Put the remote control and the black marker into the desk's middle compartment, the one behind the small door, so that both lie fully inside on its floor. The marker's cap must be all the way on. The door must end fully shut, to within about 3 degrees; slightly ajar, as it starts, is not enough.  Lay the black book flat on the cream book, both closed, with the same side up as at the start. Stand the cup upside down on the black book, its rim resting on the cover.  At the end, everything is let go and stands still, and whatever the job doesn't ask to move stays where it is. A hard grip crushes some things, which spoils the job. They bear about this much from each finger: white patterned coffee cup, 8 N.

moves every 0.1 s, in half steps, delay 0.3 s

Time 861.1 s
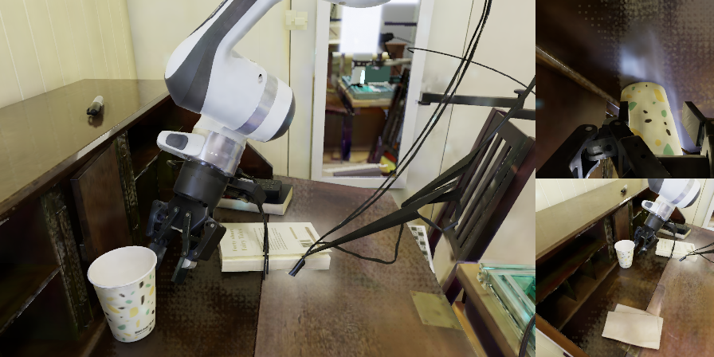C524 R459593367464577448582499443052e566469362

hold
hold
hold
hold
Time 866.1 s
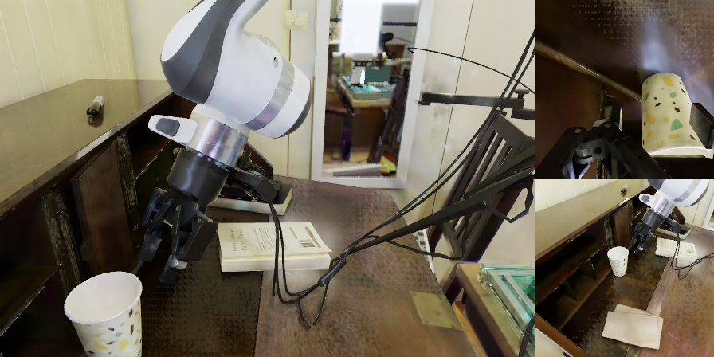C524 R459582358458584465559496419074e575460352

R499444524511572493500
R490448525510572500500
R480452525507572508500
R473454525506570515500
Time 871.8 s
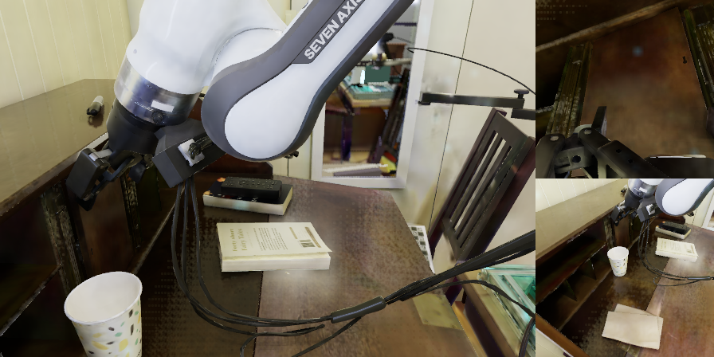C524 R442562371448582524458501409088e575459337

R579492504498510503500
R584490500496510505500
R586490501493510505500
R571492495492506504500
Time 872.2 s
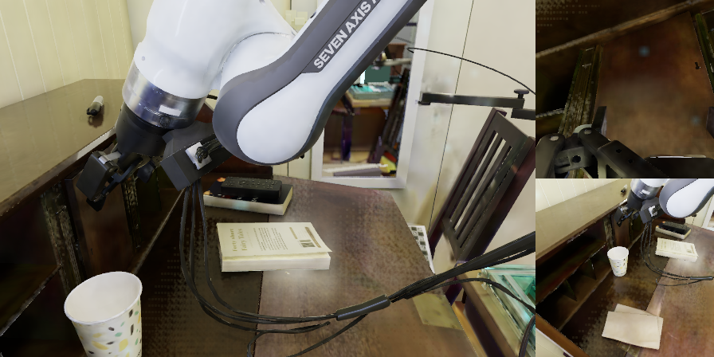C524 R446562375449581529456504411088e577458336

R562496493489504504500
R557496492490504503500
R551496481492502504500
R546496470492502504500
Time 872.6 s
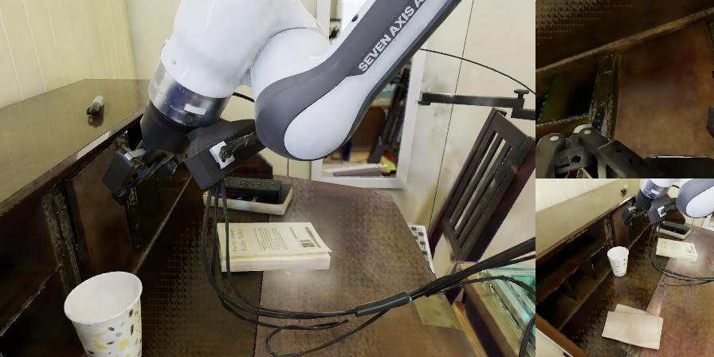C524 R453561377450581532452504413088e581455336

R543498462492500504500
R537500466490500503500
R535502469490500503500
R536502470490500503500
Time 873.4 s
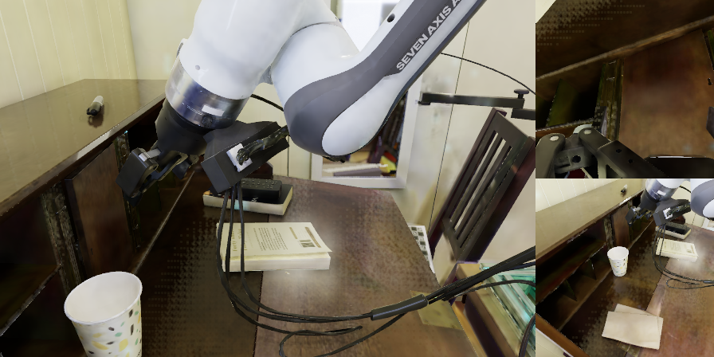C524 R457561374449580532451504413088e586453337

R532504482490500500500
R531504484491500498500
R531502484491500498500
R530502485491500498500
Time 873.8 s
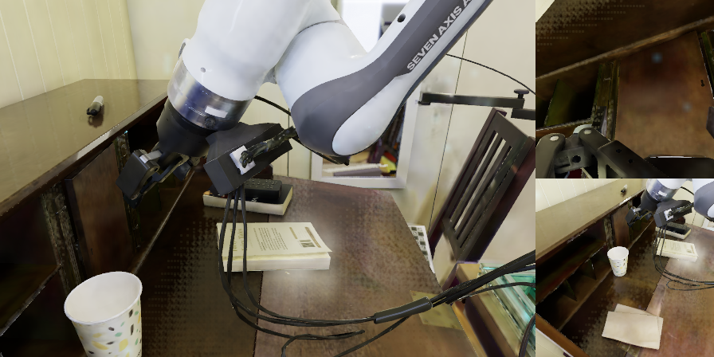C524 R458561373449580532451503413088e587453337

R527500485493500499500
R519496489494500501500
R511496493
R502496497
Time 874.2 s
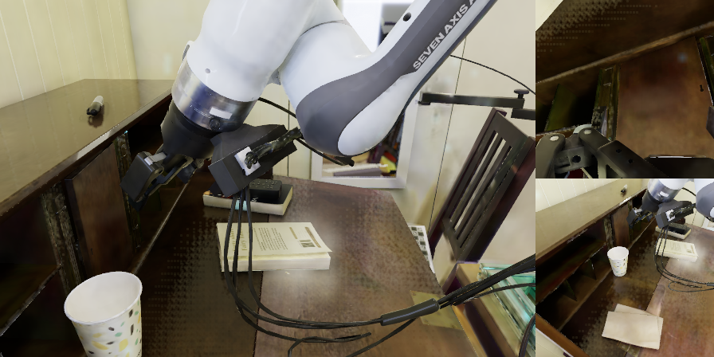C524 R460561371449581531451502413088e588452338

hold
R496500502
R495500503
R495500503
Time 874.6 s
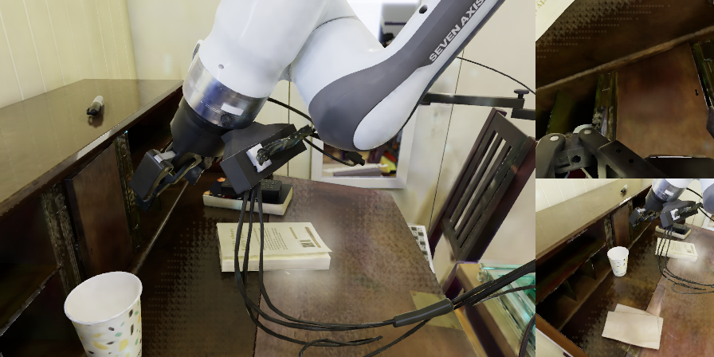C524 R462561370449581528451500413088e591451341

R495500503
R495500503
R495500503
R495500503
R495500503
R474508500500492497500
R470512499501488496500
R450522496499478492500
R453524498499480494500
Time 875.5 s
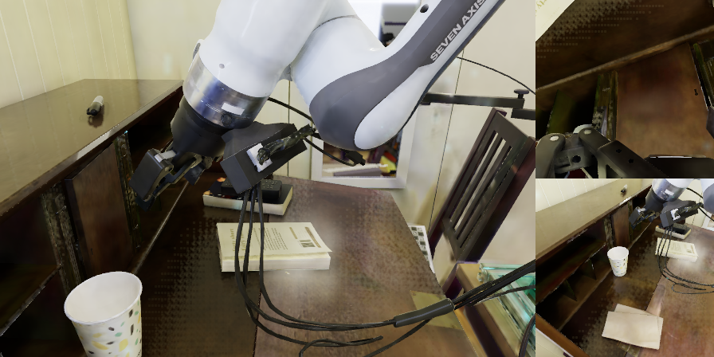C524 R462561370449581528451500413088e590452340

R437532499498474493500
R426538500497468490500
R420538501496464489500
R419540502497466488500
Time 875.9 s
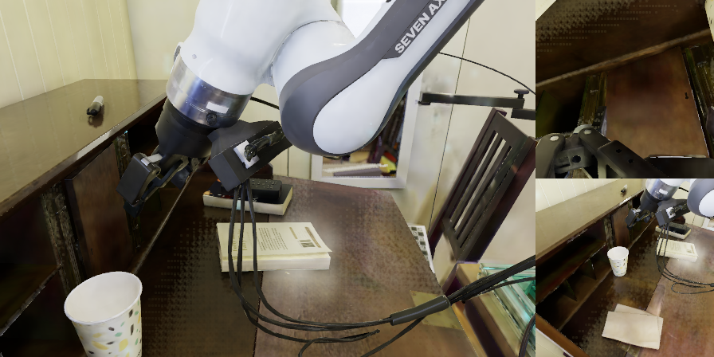C524 R457563368451584522459500409088e585454339

R432534505497472490500
R445528505498480493500
R465522505498488496500
R478516505497492498500
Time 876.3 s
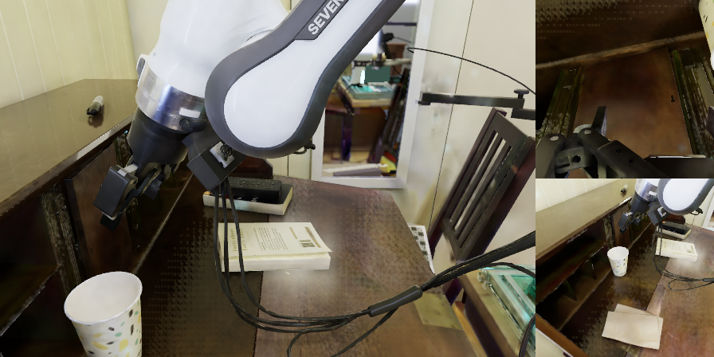C524 R447567367453587513474501403088e577457340

R488512506
R492510507
R494508508
R497508508
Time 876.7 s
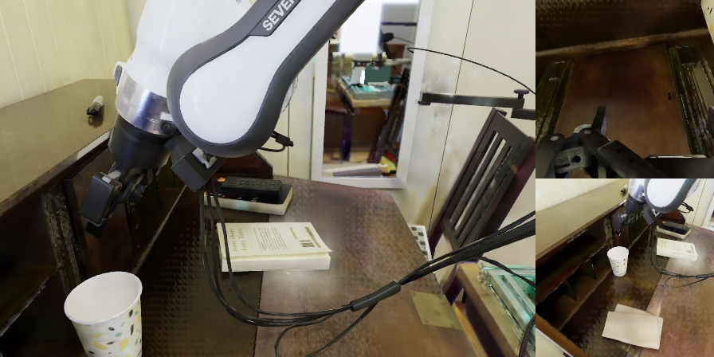C524 R443569367454588511479501402088e573460341

R497508508
R496506505
R496504502
hold
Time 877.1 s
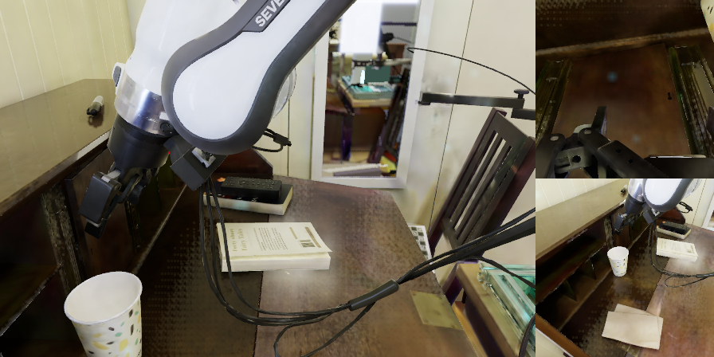C524 R443570367454588509480500402088e572460341

hold
hold
hold
hold
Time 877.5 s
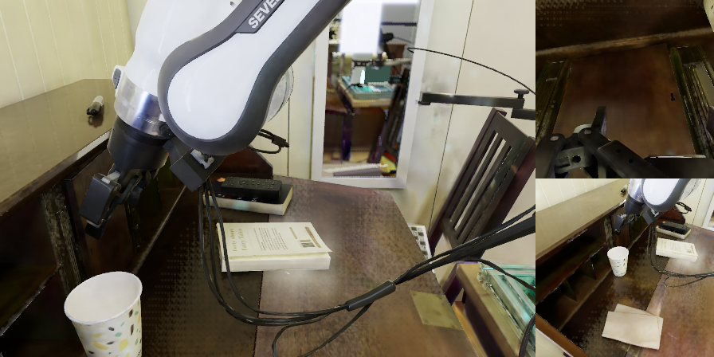C524 R442570368454588509480500402088e572461342

R496500502
R489500504
R483500505
R479500507
R482502506
R481502505
R481502505
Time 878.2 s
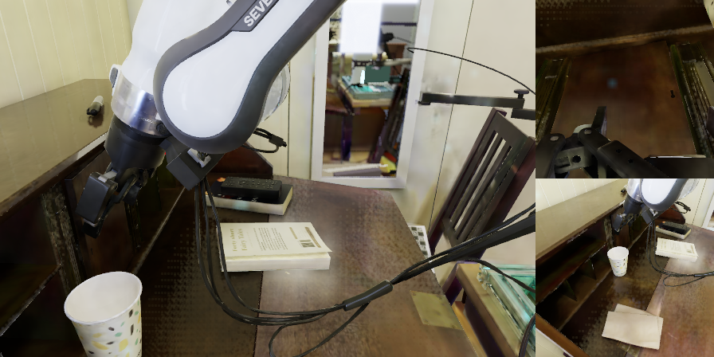C524 R441570368454588509480499402088e571461342

R482502504
R488502503
R492502501
R496502502
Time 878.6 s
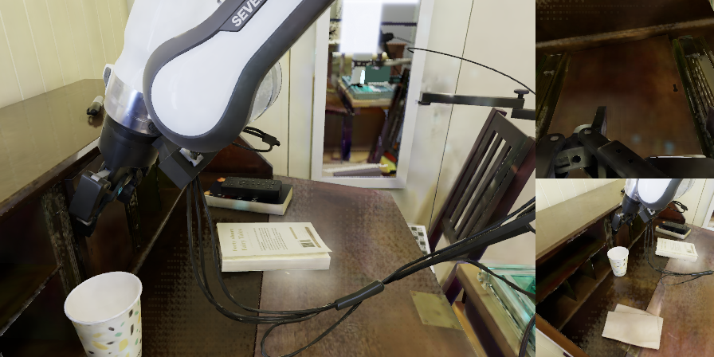C524 R439570369454588509480500402088e569462342

hold
hold
hold
hold
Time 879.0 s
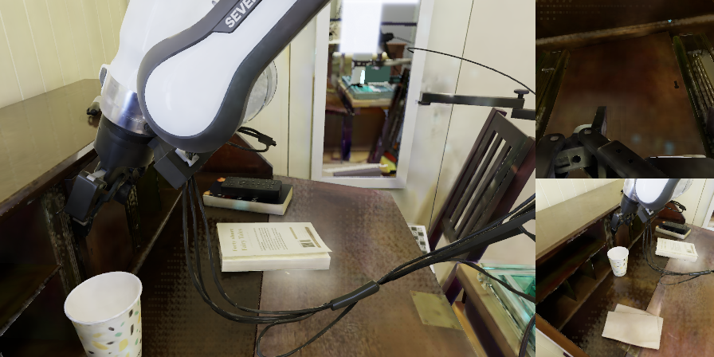C524 R438570369454588509480500402088e568463342

hold
R497500500
R493500502
R492500504
R488500506
R489500504
R490500503
R493498499
R493498499
R493498499
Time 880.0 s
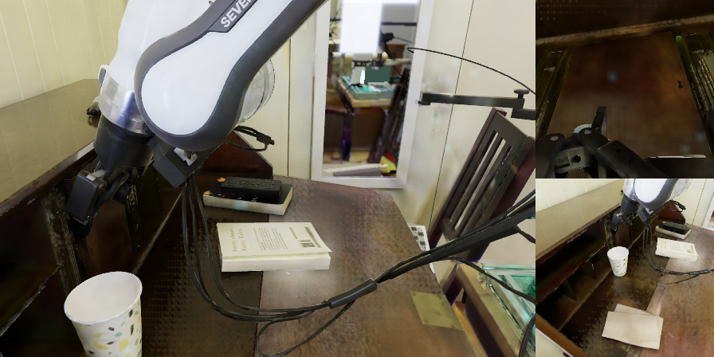C524 R438571370455589509480500402088e568463342

R493498499
R493498499
R493498499
R493498499
R493498499
R493498499
R493498499
R493498499
R493498502
R495498503
R495498506
R497498508
R498496509
R498496512
R498496512
R500496510
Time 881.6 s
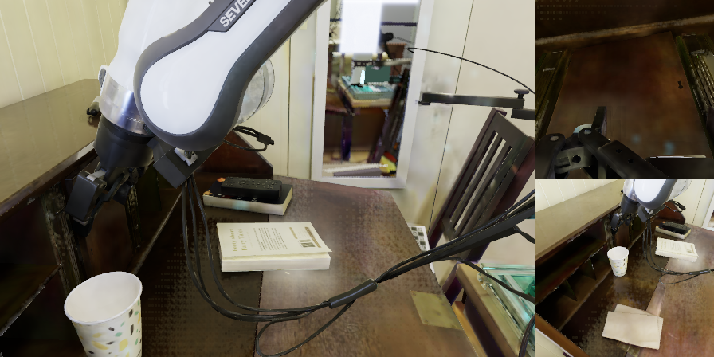C524 R438571370455589508481499402088e568463342

R499498507
R498498506
R499498504
R499498504
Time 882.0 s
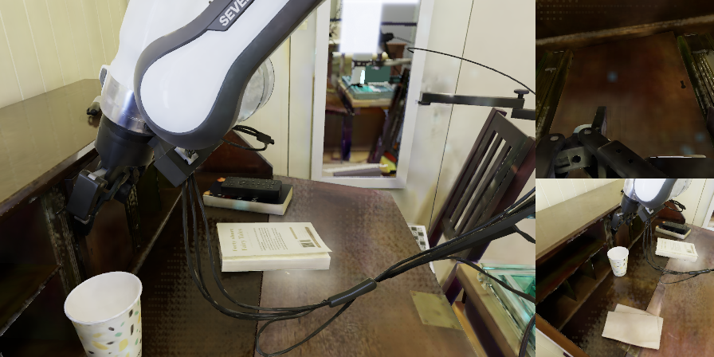C524 R438571371455589509480499402088e568464343

R499498504
R499498504
R499498504
R499498504
R499498504
R499498504
R499498504
R499498507
R501498511
R504498511
R508498509
R512498507
R515498507
R521498506502502501500
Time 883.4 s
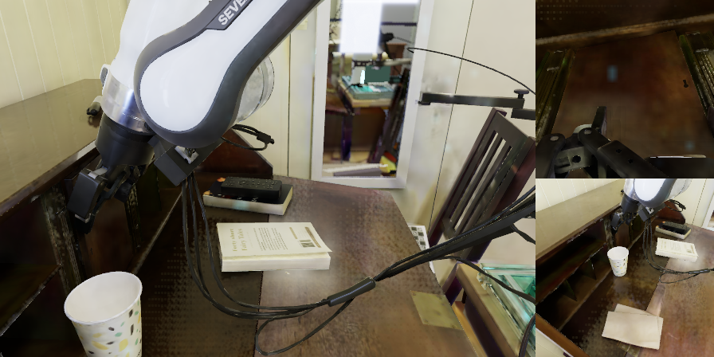C524 R437570371455589508480499402088e568464343

R525498507
R531498506
R538498507
R542498508
R549498508
R548498507
R551498510501504498500
R554498509
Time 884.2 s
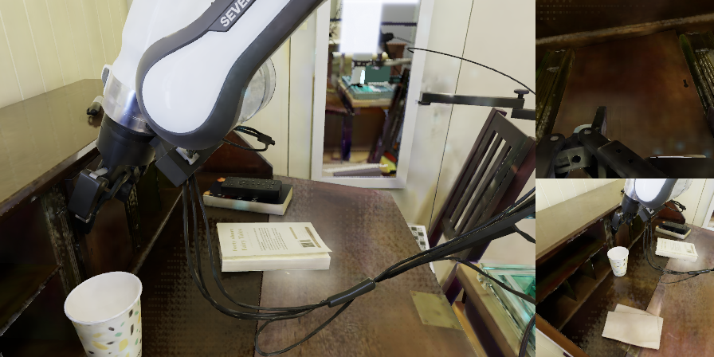C524 R438570371454588509480499402088e568463343

R551498510
R545498510
R541496509
R538496510
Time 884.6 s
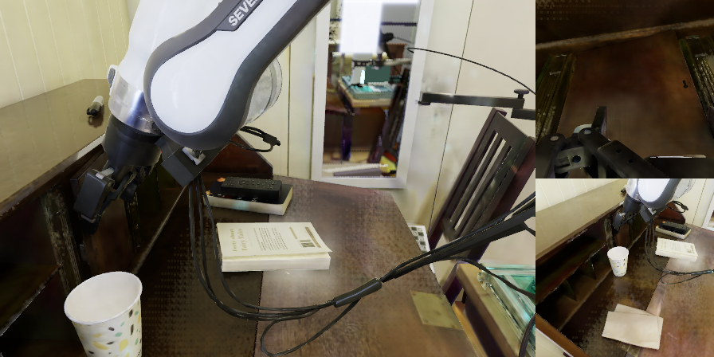C524 R440571371454588509480499402088e569462343

R535496510
R535496510
R533496510
R527496508
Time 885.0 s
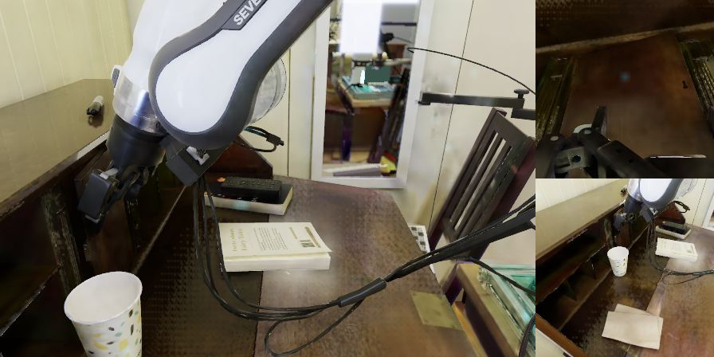C524 R441571371454588509479499402088e571462343

R517498508
R505498507
R496498505
R492498504
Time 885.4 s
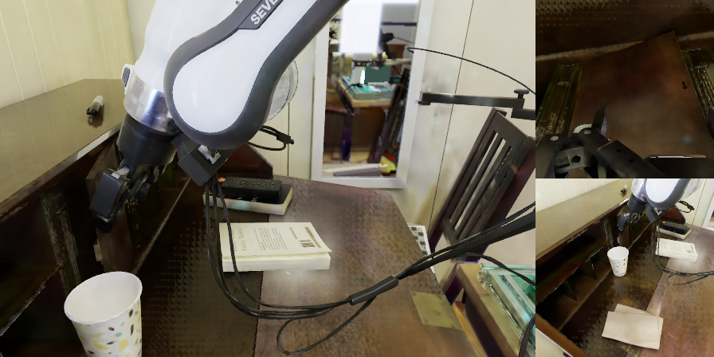C524 R446570372455589510479500402088e573460343

R492498504
R492498504
R492498504
R492498504
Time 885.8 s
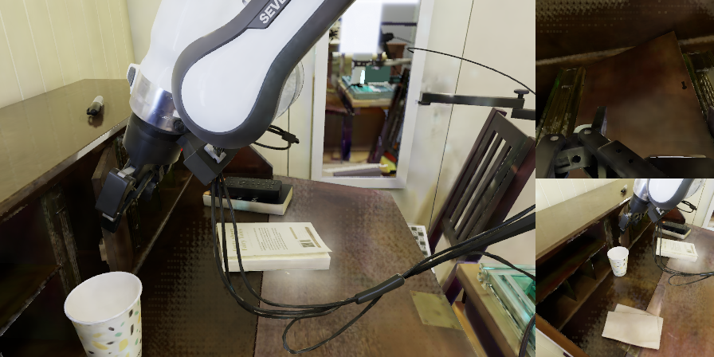C524 R446570372455589510478500402088e574459343

R492498504
R492498504
R492498504
R498498506
R505498509
R516498512502502501500
R524498514
R533498516502504501500
R538500520
R539500521
R538500523500504500500
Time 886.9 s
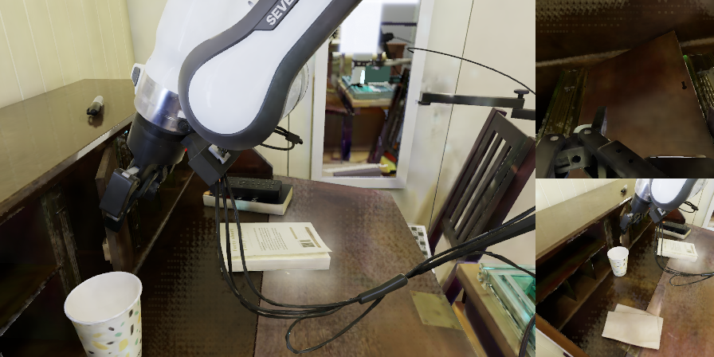C524 R449570372455588510478500402088e575458343

R534500522
R531500522
R524500509
R519500495
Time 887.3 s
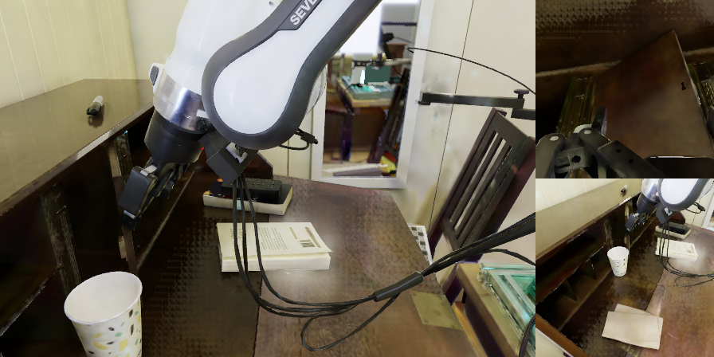C524 R454570374455588511476500403088e579457344

R518498481502504501500
R518494468500506503500
R519478464501518506500
R521468461501526508500
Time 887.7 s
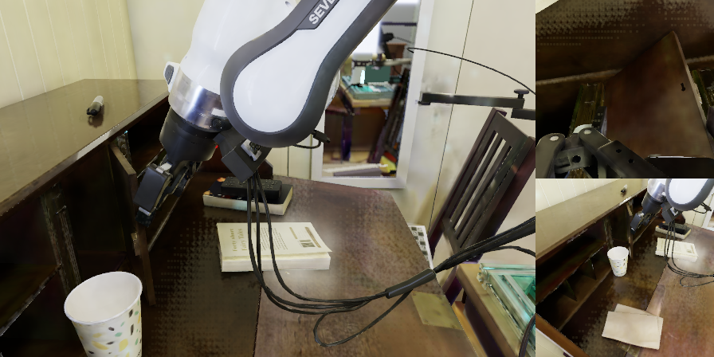C524 R458570376455588513475501403088e582455344

R520472462499522507500
R523466462500528510500
R522464466500530510500
R518470471501526508500
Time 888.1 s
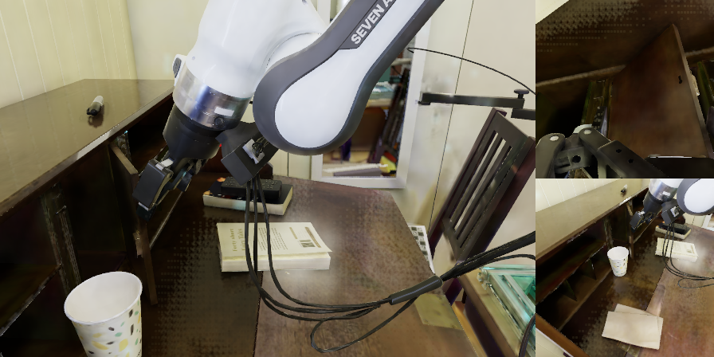C524 R459566374452586520464502407088e585454343

R516480477500518503500
R512490482501510498500
R507496485
R505500484
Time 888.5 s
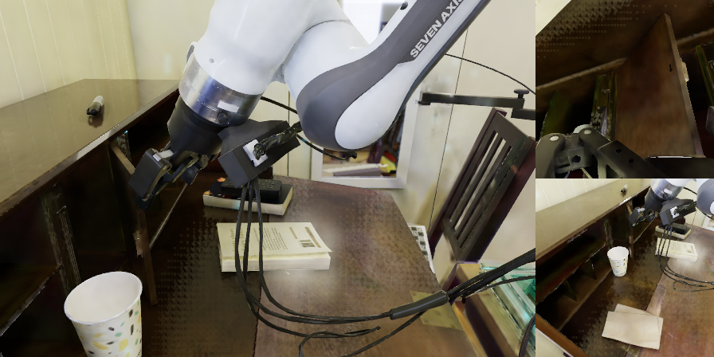C524 R461561372450582527452499412088e589452343

R504500485
R502500484502498494500
R501498486
R500498490
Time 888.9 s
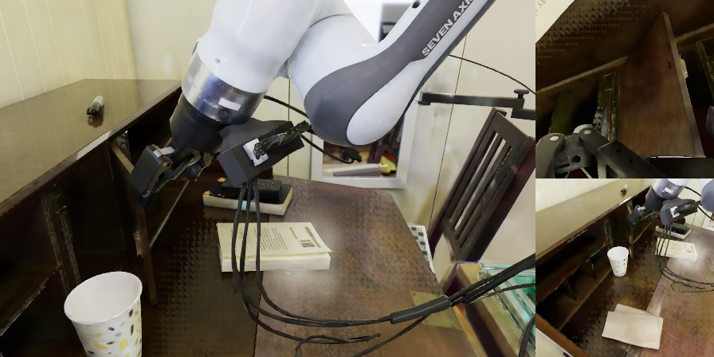C524 R462561372450582528450499414088e591451343

R499496494
R497498498
R496498499
R496500502
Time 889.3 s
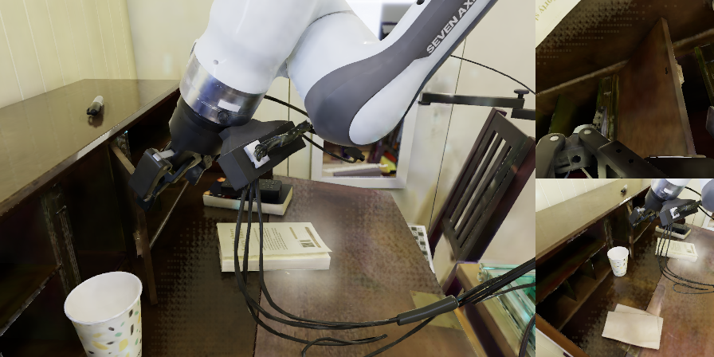C524 R463561370452583528450500413088e591451343

R498500503
R498500503
R498502503
R498502503
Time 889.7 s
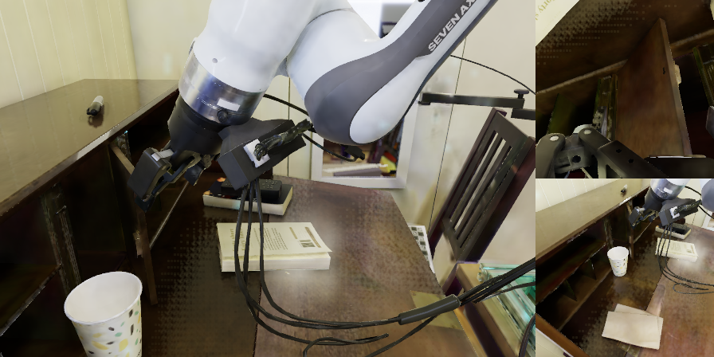C524 R462561370452583528451500413088e591451343

hold
hold
hold
hold
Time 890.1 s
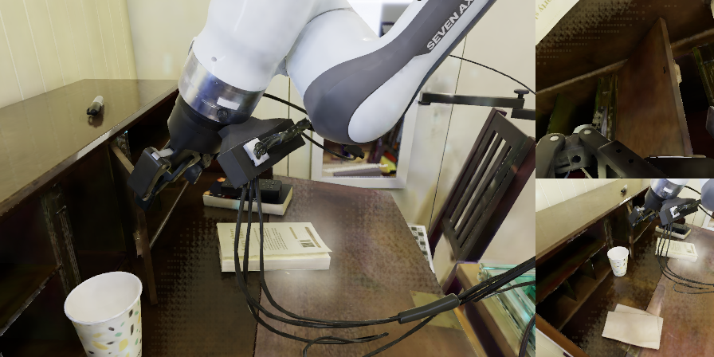C524 R462561370452583528451500413088e591451343

hold
R478502485498506499500
R458502469497514495500
R441502481498514493500
R429504500501510496500
R425506530502506497500
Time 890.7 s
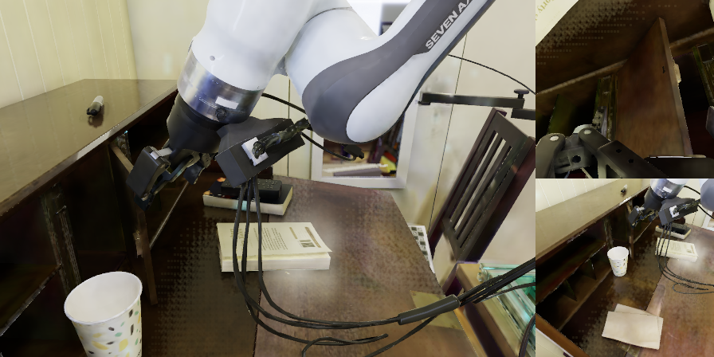C524 R461560369453584527448499414088e590452342

R428510553
R469508562
R508508560
R542504554502500497500
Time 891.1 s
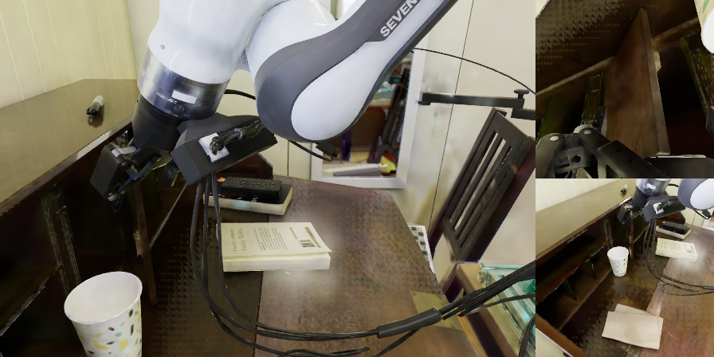C524 R452560369456585527445498416088e584454339

R561500548
R580496553497498495500
R592492558492496494500
R594490574489486489500
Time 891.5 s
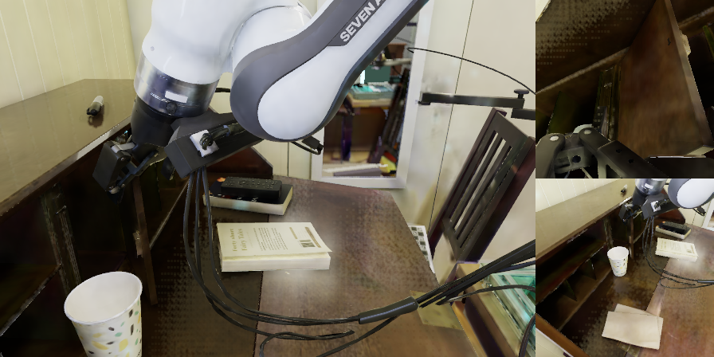C524 R453562377458586530444501417088e582455340

R593492586487476484500
R574492590488464483500
R556494587488454483500
R533494584491450485500
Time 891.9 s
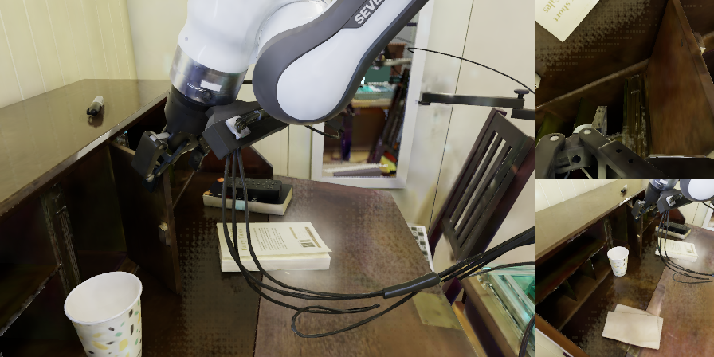C524 R464561389462589525448501415088e587453344

R514494585493448487500
R494494585497450490500
R481498585501456493500
R473506573504466495500
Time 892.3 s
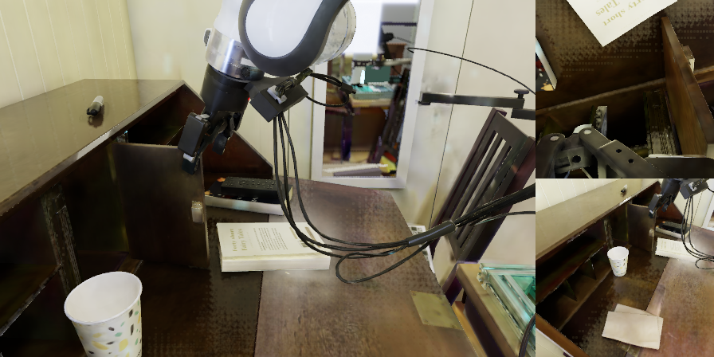C524 R472561402465593510469499405088e589452348

R473510563505474497500
R476512550504482498500
R479510542504486498500
R485508532502492497500
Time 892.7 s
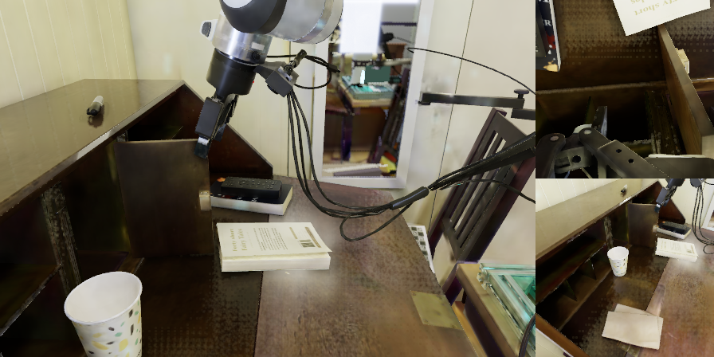C524 R470559412465594502489498401088e585454350

R490506525
R494504521
R496504518
R498504519
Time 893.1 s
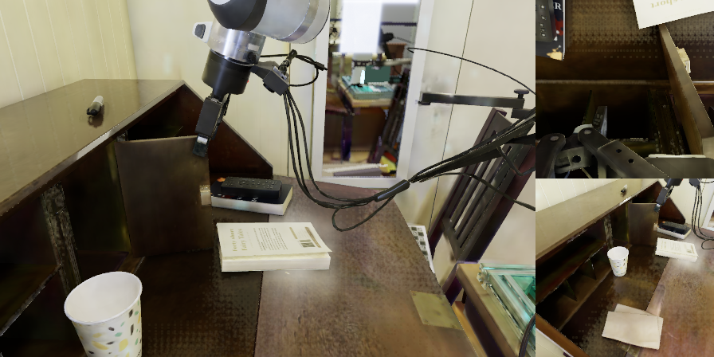C524 R468560415466594500496499400088e581456351

R498504516
R498504512
R499502507
hold
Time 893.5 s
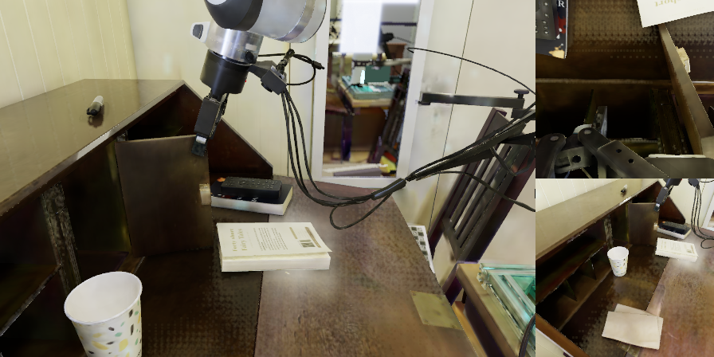C524 R468560416466594501496500400088e580457352

hold
hold
hold
hold
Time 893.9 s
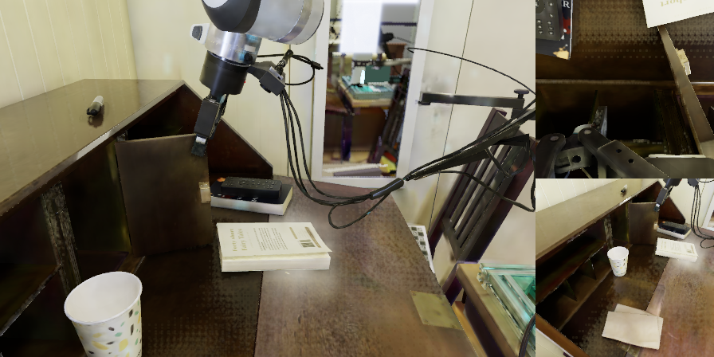C524 R467561417466594501496500400088e579457352

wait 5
R542502495
R582506493
R613522515500502503500
R628532538502502507500
R616552566503504510495
R595568583503508512495
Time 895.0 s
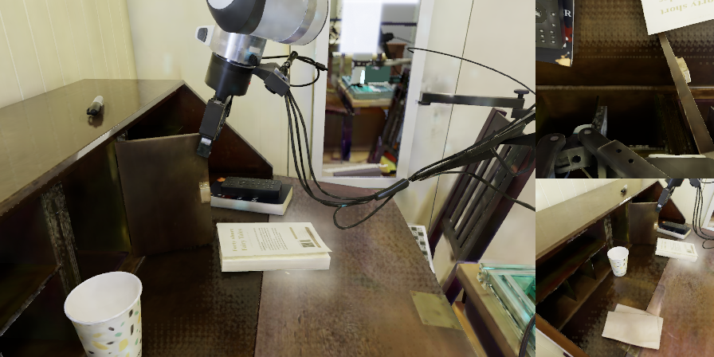C524 R473563419467595501494499400088e582456353

R575578592506510512500
R563584598507510511500
R549584593508508509500
R540582588509508507500
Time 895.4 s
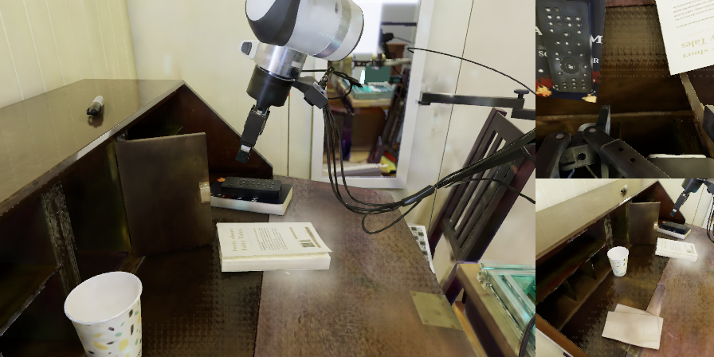C524 R489570430462593501489497401083e585455356

R529568576509506505500
R521556567509506505500
R511540554509504502500
R506530543509502502500
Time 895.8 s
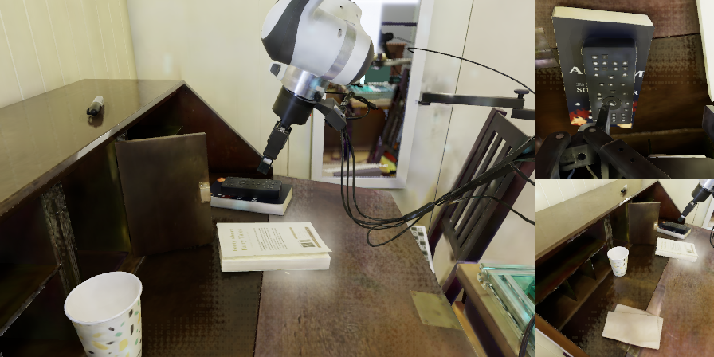C524 R497581442458591503484496401083e580458360

R502520530507500501500
R499512520507500501500
R499508514507500501500
R500508510507500501500
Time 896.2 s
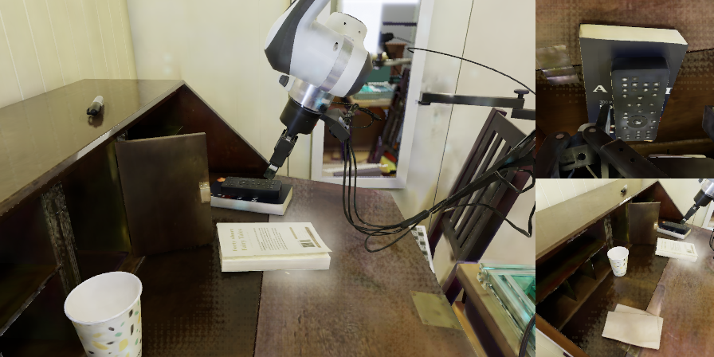C524 R499586448457590505483497402083e577461363

R500508510507500498500
R503508510507500498500
R503508510507500498500
R502506507
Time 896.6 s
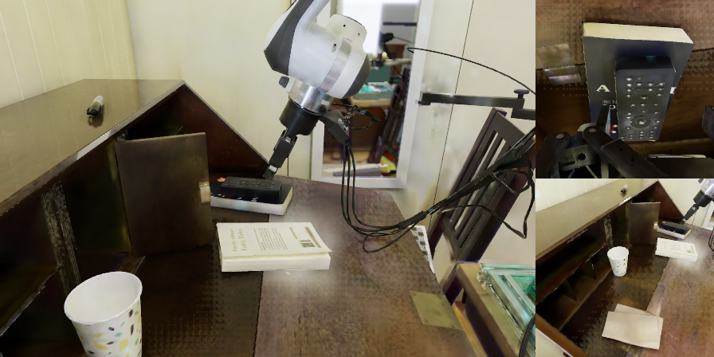C524 R498586448456590505483497402083e576462364

R505504504
R502500501
hold
hold
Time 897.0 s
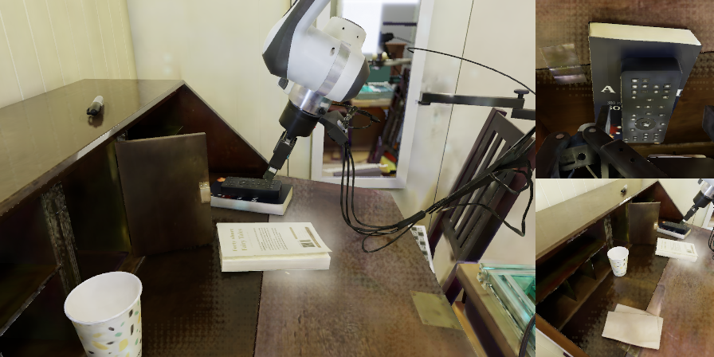C524 R499587450457590508483500402083e576462364

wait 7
R502518501500498500500
R503540502500496500500
R505554504
R505562507
R501554508
